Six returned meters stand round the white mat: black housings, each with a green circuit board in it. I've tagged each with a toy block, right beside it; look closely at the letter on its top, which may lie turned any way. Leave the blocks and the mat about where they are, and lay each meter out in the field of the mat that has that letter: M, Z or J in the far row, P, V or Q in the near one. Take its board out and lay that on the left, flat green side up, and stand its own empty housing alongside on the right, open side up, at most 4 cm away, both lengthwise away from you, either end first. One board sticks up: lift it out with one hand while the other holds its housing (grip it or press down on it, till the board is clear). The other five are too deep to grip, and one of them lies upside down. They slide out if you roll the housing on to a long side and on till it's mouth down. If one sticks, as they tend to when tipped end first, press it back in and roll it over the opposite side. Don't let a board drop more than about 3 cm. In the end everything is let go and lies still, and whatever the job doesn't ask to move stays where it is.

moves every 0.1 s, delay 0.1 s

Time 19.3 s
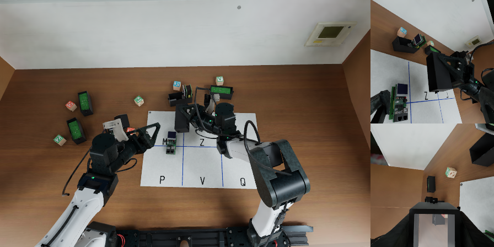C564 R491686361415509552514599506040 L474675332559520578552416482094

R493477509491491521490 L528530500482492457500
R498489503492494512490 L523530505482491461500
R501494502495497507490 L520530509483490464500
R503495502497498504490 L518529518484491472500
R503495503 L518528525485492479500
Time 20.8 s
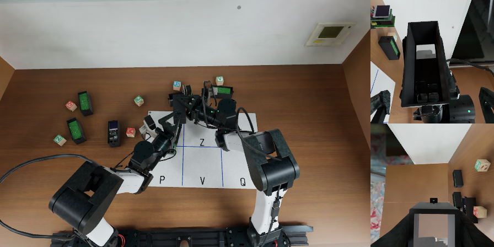C564 R490682363411500546499600498040 L493680344556497583500400497094

L501510506497500500500
L501510505497500500500
L501510505497500500500
L501510506497499500500
L501510506497499500500
L501510506497499500500
L501509505497500500500
L501509505497500500500
L501510508496499500500
L501511511496499501500
L502513516495498501500
L501515519494498501500
L500515518494498501500
L498512515495498500500
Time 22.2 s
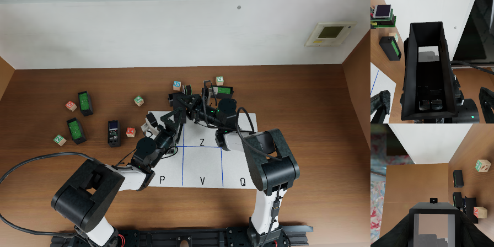C564 R490682363411500546499600498040 L495681348556500583500400499094

L498511511496498500460
L497512510496498500460
L497514509496498501460
L496513508496498501471
L496510508497498500483
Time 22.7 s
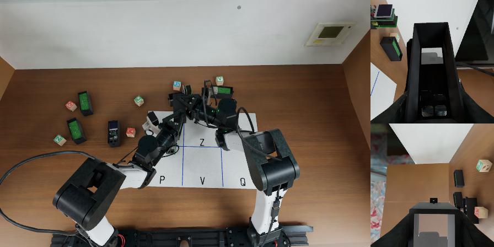C564 R490682363411499546499600499040 L495682348556501583501400500041

R500502500 L496509508498498500487
R500502500 L496509508498499500487
R500502499 L497509508497499500487
R501502499500501499540 L496509508497498500490
R501502499500501499540 L496509508498498500490
R506502497500501499525 L494507503
